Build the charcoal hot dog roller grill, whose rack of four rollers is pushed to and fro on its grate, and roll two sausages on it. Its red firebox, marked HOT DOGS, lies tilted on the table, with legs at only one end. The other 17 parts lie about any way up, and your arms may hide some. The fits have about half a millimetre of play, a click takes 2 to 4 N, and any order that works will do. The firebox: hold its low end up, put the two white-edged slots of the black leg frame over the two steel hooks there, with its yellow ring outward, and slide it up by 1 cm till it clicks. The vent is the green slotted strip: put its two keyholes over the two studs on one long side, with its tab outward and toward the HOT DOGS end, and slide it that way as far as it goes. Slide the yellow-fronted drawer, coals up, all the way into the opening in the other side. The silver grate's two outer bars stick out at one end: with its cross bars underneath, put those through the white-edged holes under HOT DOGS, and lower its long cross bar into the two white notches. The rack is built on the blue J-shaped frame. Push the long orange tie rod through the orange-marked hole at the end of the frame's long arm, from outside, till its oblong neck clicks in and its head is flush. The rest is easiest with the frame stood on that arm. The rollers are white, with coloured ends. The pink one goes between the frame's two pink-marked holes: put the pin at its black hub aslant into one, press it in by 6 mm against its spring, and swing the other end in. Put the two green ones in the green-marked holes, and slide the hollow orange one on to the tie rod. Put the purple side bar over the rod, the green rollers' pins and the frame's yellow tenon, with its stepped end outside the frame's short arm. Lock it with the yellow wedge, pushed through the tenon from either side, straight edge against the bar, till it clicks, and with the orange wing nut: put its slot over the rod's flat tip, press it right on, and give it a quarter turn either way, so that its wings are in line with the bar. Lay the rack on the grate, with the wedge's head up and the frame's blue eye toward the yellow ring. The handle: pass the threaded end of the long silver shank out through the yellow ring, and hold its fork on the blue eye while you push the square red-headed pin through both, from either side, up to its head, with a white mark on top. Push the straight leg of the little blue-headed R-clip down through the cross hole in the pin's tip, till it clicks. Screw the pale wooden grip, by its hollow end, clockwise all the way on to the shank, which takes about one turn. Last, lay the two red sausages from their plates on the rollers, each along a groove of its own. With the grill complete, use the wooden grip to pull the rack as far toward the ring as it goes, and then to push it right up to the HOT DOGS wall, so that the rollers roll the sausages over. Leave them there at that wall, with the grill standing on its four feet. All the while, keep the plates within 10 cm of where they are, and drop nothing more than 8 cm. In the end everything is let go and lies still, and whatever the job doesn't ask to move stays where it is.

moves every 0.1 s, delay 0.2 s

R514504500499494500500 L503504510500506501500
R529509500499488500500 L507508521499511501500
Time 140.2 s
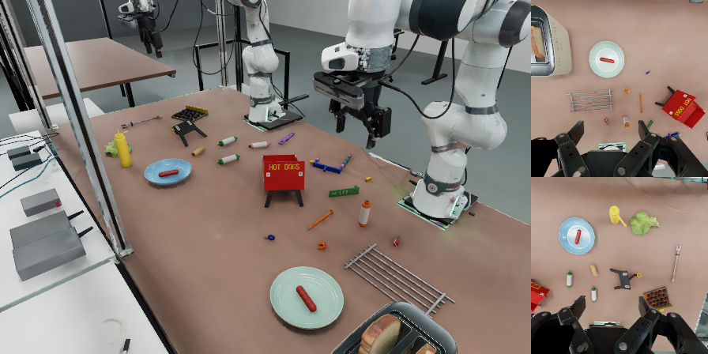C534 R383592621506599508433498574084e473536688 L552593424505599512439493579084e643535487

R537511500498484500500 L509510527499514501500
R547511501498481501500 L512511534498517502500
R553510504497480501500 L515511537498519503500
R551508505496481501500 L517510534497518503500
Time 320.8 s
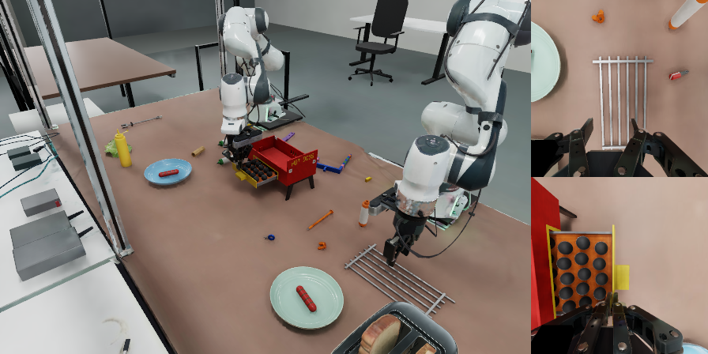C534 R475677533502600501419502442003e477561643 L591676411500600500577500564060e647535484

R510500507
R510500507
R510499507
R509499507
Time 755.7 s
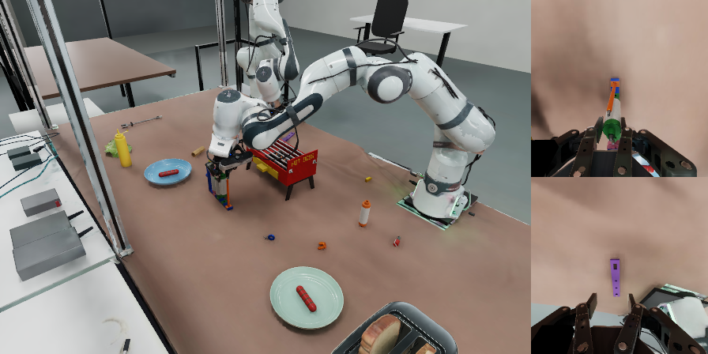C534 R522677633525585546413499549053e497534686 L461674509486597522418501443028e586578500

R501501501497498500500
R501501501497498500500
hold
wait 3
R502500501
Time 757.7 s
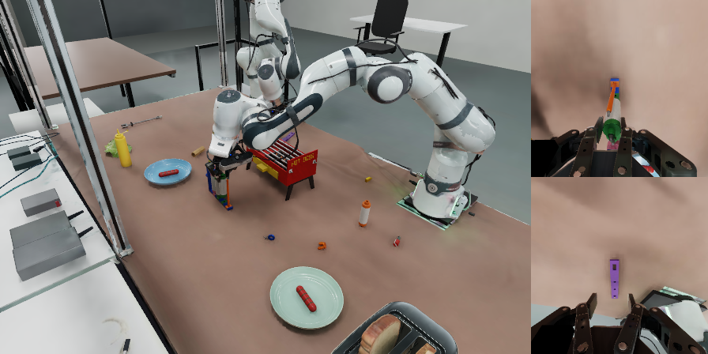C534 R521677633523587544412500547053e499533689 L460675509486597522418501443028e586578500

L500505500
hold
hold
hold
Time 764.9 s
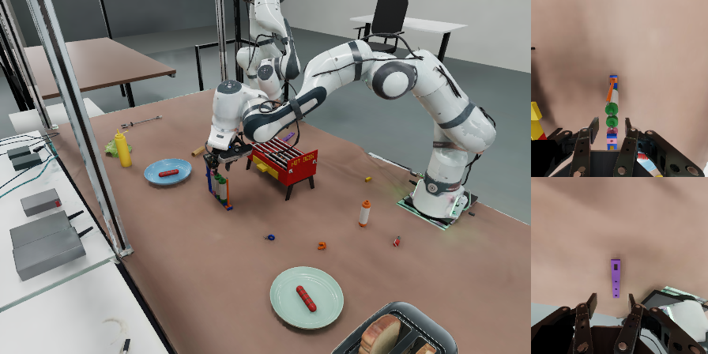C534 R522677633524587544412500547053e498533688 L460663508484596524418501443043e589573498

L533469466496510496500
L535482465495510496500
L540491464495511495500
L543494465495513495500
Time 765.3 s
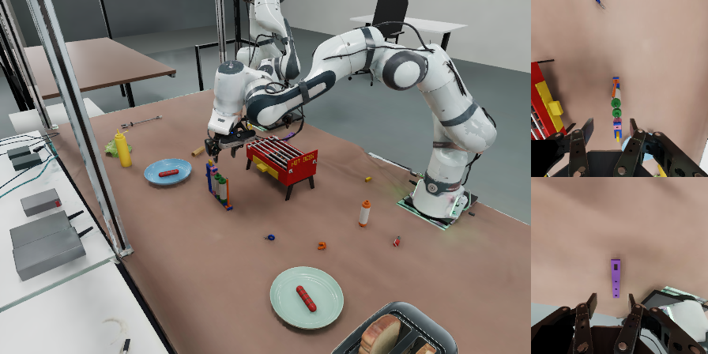C534 R522677633524587544412500547053e498533688 L465650502486596525414501449059e593566496

L547495466496514495500
L538495474496510496500
L540494474496510496500
L543494474497511496500
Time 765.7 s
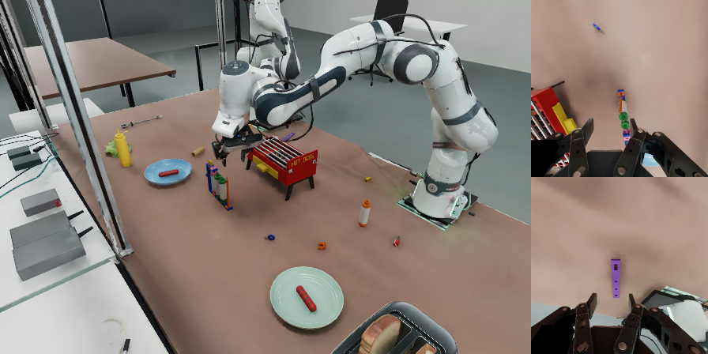C534 R522677633524587544412500547053e498533688 L474648493492596526408503460059e597561493

L549494472497514496500
L540495476497510497500
L543494476497510497500
L546494477497511496500
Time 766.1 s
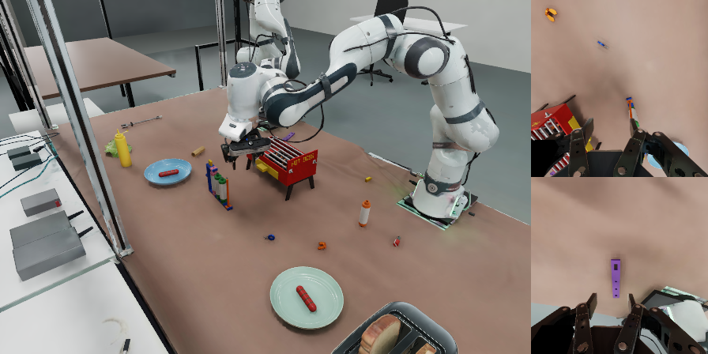C534 R522677633524587544412500547053e498533688 L484648487496596526404504471059e602557491

L551494476498514496500
L542494480498510496500
L544494480498510497500
L547494480498512497500
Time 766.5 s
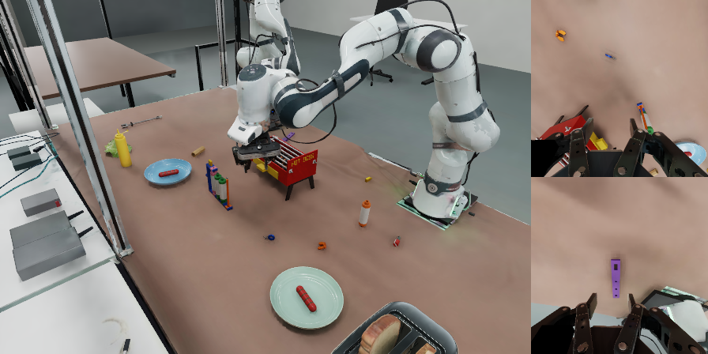C534 R522677633524587544412500547053e498533688 L494648481501596527402506482059e607552489

L552495480499514497500
L543494483499510497500
L545494483499510497500
L548494483499511497500
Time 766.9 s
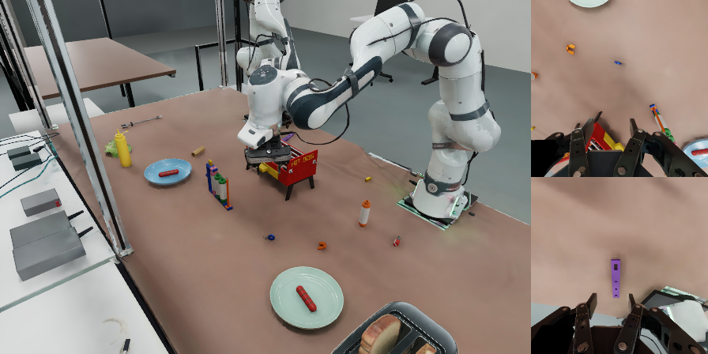C534 R522677633524587544412500547053e498533688 L505647477505596528400507494059e613548488

L553494483500513497500
L543494485499510497500
L545494485499510497500
L548494486500511498500
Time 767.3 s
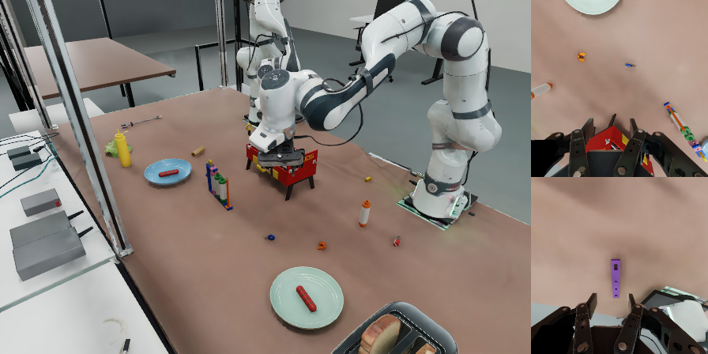C534 R522677633524587544412500547052e498533688 L516647474509595530400508505059e618545488

L554495486501513498500
L544494487500510498500
L547494487500510498500
L549494488500511498500
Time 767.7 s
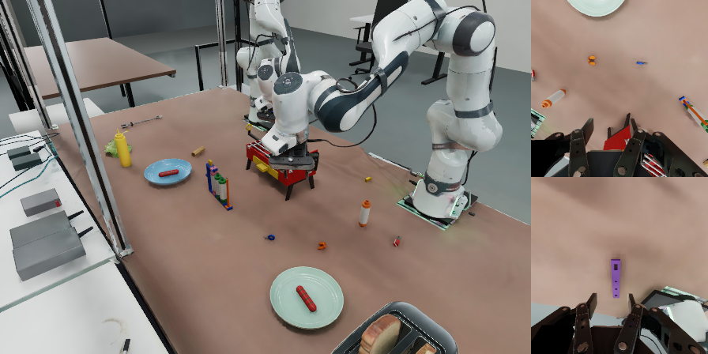C534 R522677633524587544412500547052e498533688 L527647471513594532402508517059e624542488

L555495489501513498500
L544494490500510498500
L546494491501510498500
L548494492501511498500
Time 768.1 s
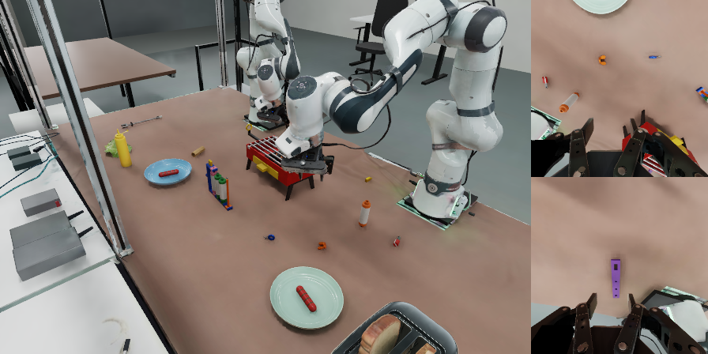C534 R522677633524587544412500547052e498533688 L538648470517593534404508528059e630539489

L554495492502513498500
L544495492501509499500
L546495493502509499500
L548495495502511499500
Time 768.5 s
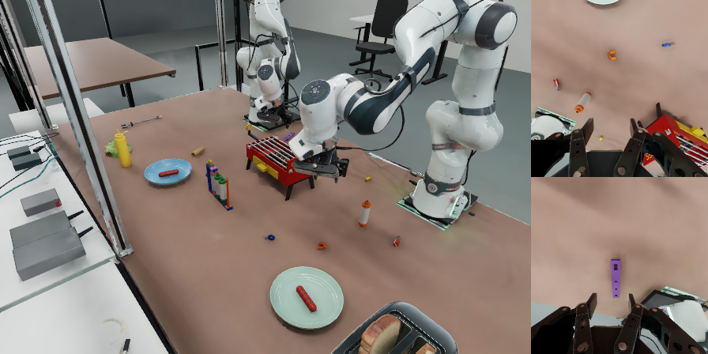C534 R522677633524587544412500547052e498533688 L550648469522591536408507539059e635537490

L553495496503512499500
L556496497504513500500
L558496498504513500500
L549495497503510500500
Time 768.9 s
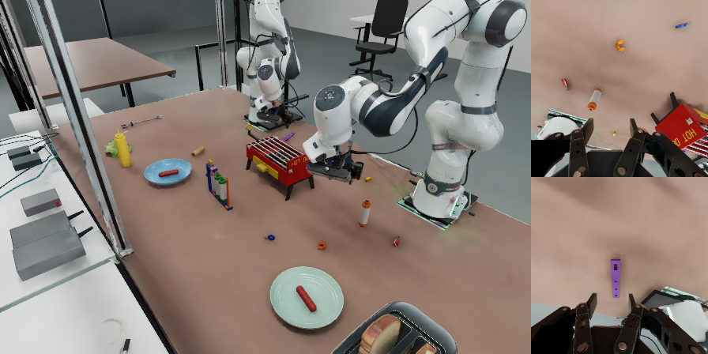C534 R522677633524587544412500547052e498533688 L562649470526589538413504549059e641535491

L544501498502509500500
L539507498502509500500
L531518497501507500500
L522524495500505500500
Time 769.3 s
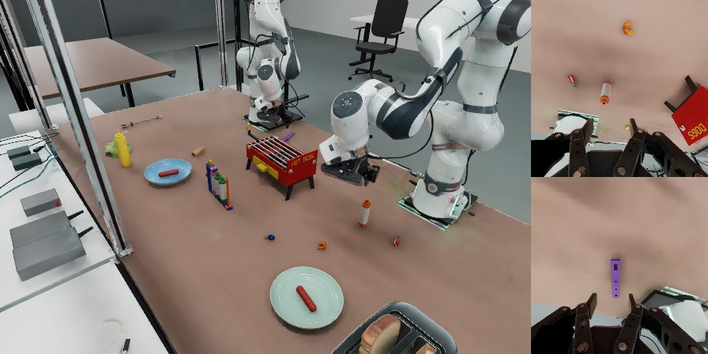C534 R522677633524587544412500547052e498533688 L575651471529587541419500558059e647534493

L514522493498503500500
L509521492497502500500
L504519491497501499500
L502518490
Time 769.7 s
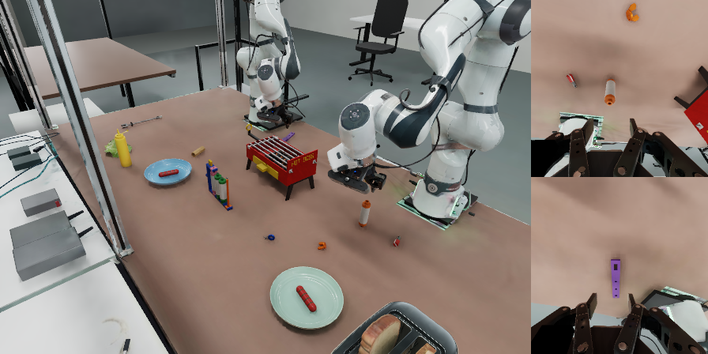C534 R522677633524587544412500547052e498533688 L581657472530586542421498562059e648534493

L501516491
L500514491
L499509491
L499507492
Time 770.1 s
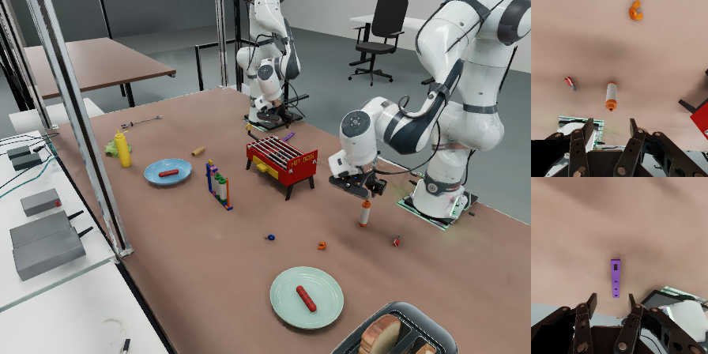C534 R522677633524587544412500547052e498533688 L582662472530586541422498562059e647534492

L499507492
L500508493
L500509493
L500507493
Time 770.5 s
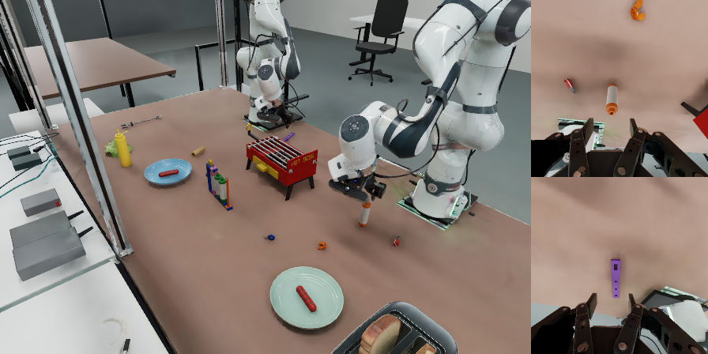C534 R522677633524587544412500547052e498533688 L582665472531586541422498562059e645534491

L499504493
L498502493
L498500493
L498500494
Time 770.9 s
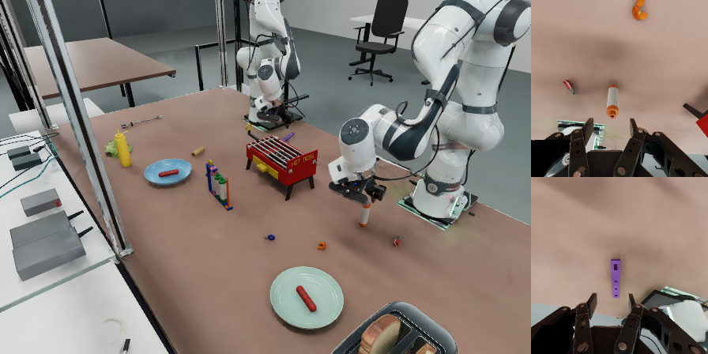C534 R522677633524587544412500547052e498533688 L583667472531586541422499562059e644535491

L498500494
L499499494
L499499494
L499499494
L499499494
L499499494
L499499494
L499499495
L498499496
L498499497
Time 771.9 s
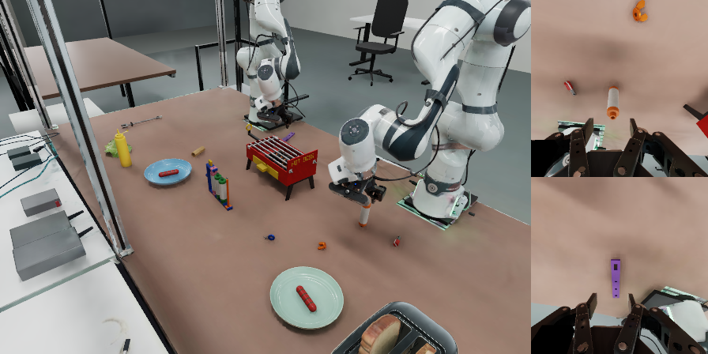C534 R522677633524587544412500547052e498533688 L583667471531586540422499562059e644535491

L498500499
hold
hold
hold
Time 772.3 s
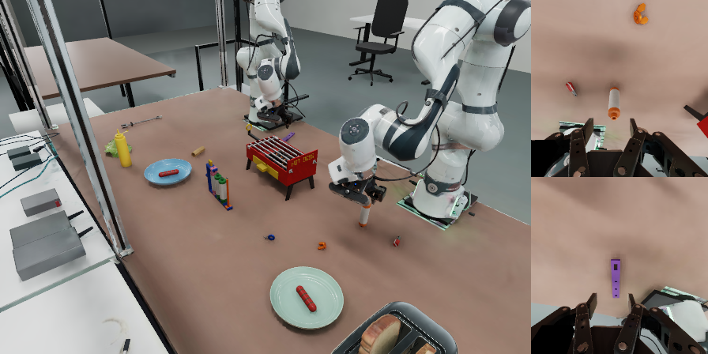C534 R522677633524587544412500547052e498533688 L582667470531587540422499563059e644535491

L502508503500499499500
L505517507500497499500
L508524511500496499500
L511528514500495500500
L510522515500495500500
L508519516501495501500
L506515516501494501500
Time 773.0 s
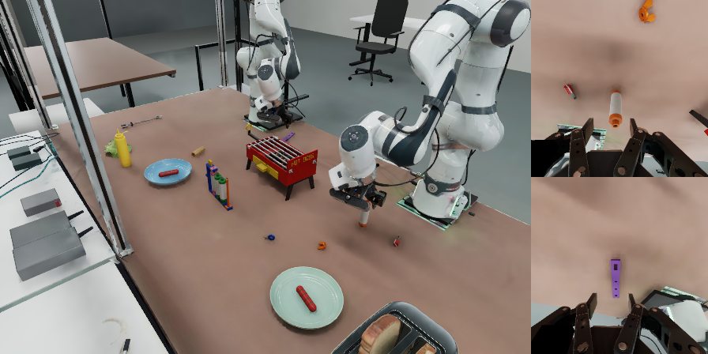C534 R522677633524587544412500547052e498533688 L584673471532587539421501562059e641535490

L505513516501494501500
L504510514501495501500
L504509514501496501500
L503509514501496501500
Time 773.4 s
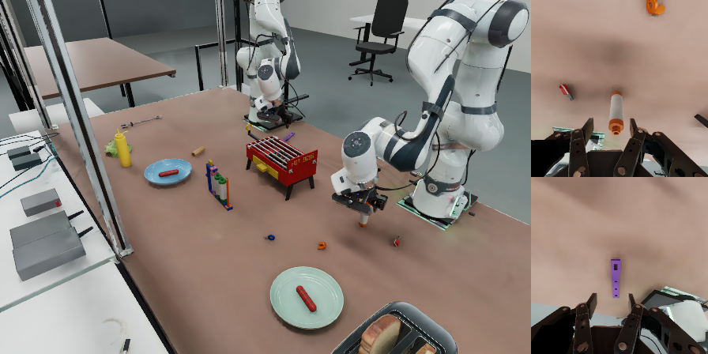C534 R522677633524587544412500547052e498533688 L586678472531587539420501560059e640536489

L503509514501496501500
L503509514501496501500
L503509514501496501500
L502507513501496501500
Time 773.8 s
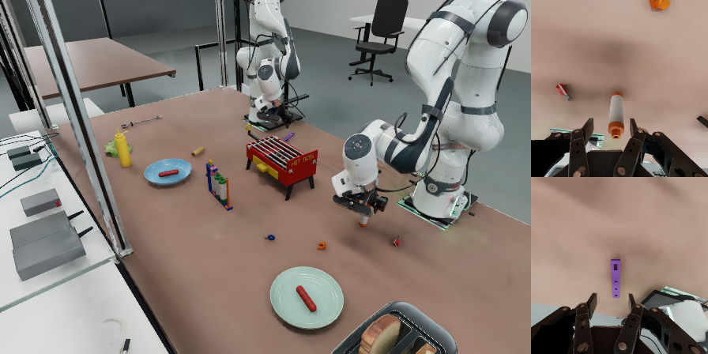C534 R522677633524587544412500547052e498533688 L587680473531587539420501560059e640536489

L502506512501496501500
L501504511501497501500
L501502511501497501500
L501501511501497501500
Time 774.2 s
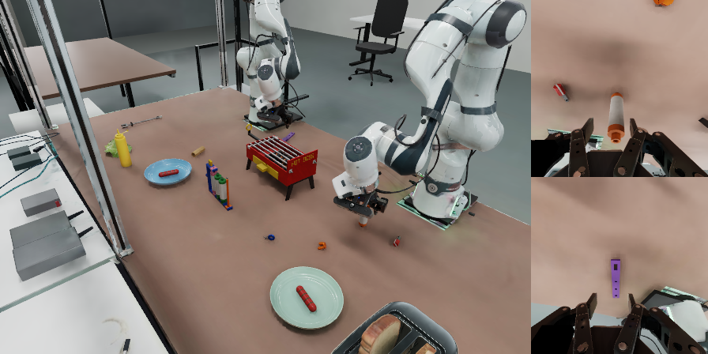C534 R522677633524587544412500547052e498533688 L587682474530587539419501559059e639536489

L500501511501497501500
L501501511501497501500
L501501511501497501500
L501501510501497501500
L501501510501497501500
L501501510501497501500
L501501510501497501500
L501501510501497501500
L501501509501497501500
L501500506
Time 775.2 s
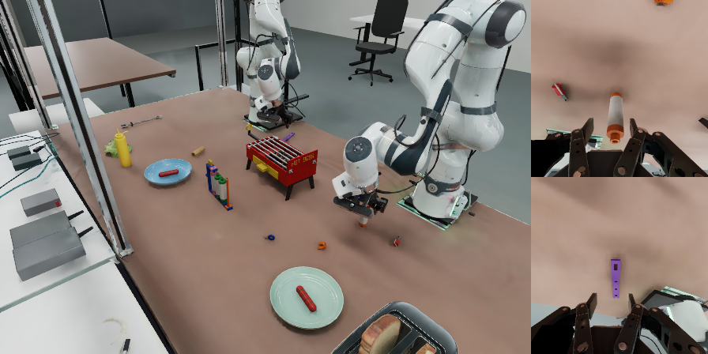C534 R522677633524587544412500547052e498533688 L587682475530587540419501559059e639536489

L501498503
L500497502
L500497501
L500497501
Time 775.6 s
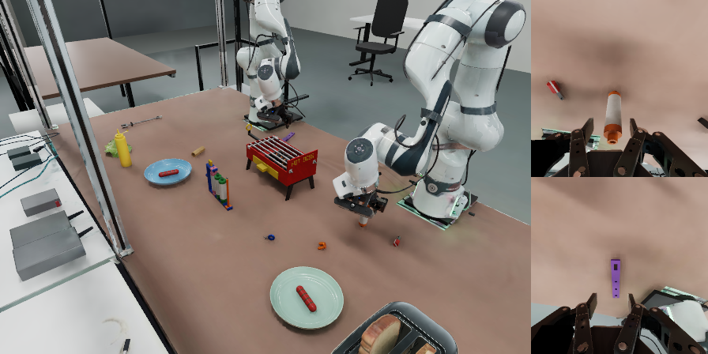C534 R522677633524587544412500547052e498533688 L588683477529586541418501557059e639536489

L500497501
L500497501
L500497501
L500497501
L500497501
L500497500
L501497500
L501498500
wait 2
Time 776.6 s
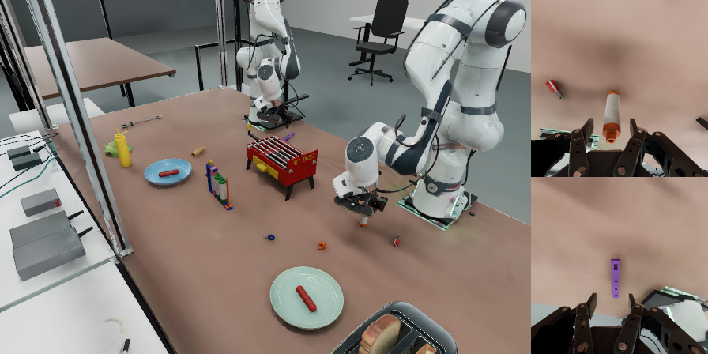C534 R522677633524587544412500547052e498533688 L587683477529587541418500557059e639536490

hold
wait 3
L500499499500500500460
L500499499500500500460
L500500499500500500460
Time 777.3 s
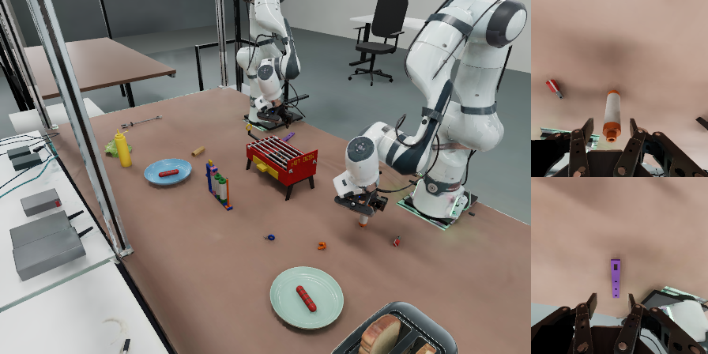C534 R522677633524587544412500547052e498533688 L588682477529587541418500557058e640536490

L500500500500500500460
L501500500500500500472
L501500500500500500472
L501500500500500500472
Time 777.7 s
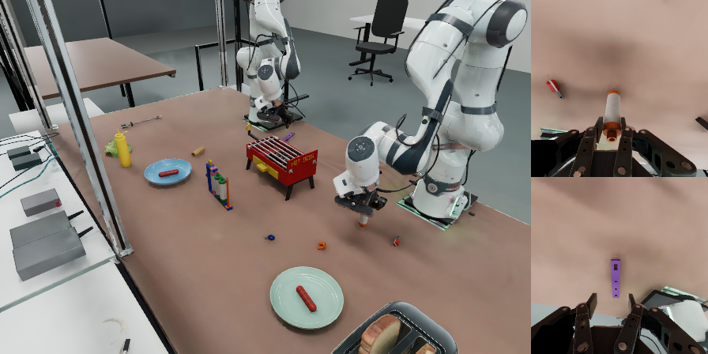C534 R522677633524587544412500547052e498533688 L588682477528587541418500557028e640536490

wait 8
L498489499
L496478499
L486471497499497500490
L476467495497495499490
L464470492495492499490
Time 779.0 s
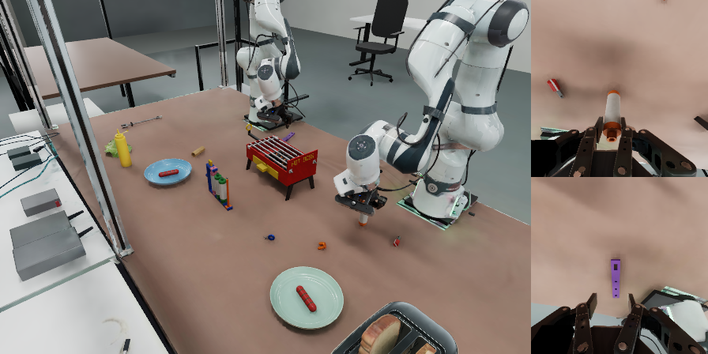C534 R522677633524587544412500547052e498533688 L587680477528587541417500556028e641535490

L456476491495491499490
L455483491495491498490
L452488493496491498490
L449491495497490498490
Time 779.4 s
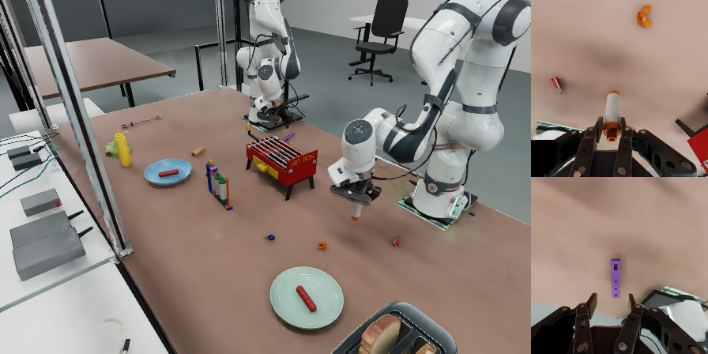C534 R522677633524587544412500547052e498533688 L578672475522590538413501548028e645534492

L446494496497490498490
L443496497498490498490
L441498498498489498490
L440498499498489498490
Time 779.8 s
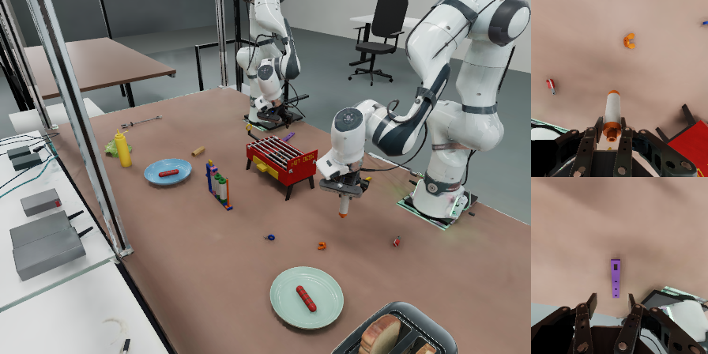C534 R522677633524587544412500547052e498533688 L566667474517592535408502538028e643535492

L455502499499492498490
L454502500499492499490
L452501501499491499490
L446498502499490499490
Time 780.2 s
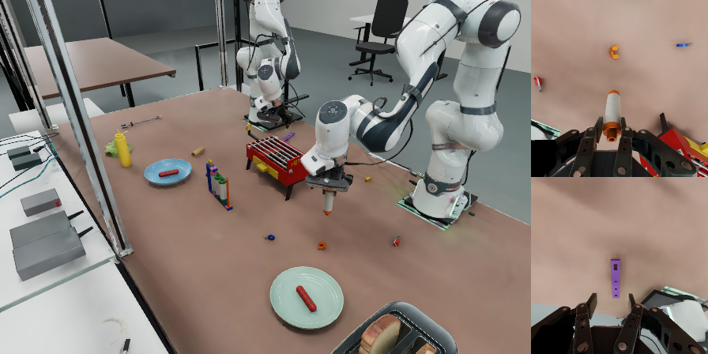C534 R522677633524587544412500547052e498533688 L553664474513593534404503528028e637536491

L456500501499493499490
L454501503499493499490
L452501504500491499490
L446499505500489500490
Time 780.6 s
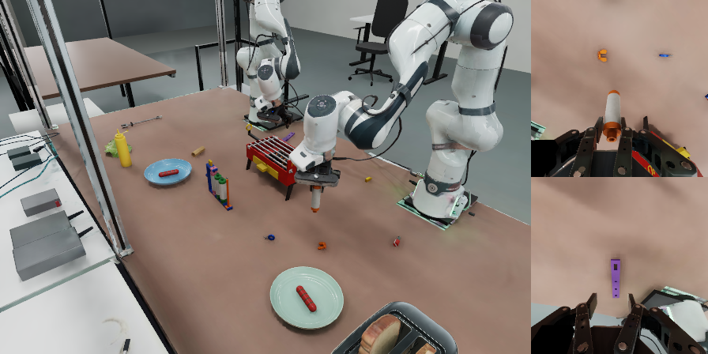C534 R522677633524587544412500547052e498533688 L542661475508594533402502519028e633538490

L456502504500492500490
L455502505500492500490
L452501507500491500490
L446499509500490500490
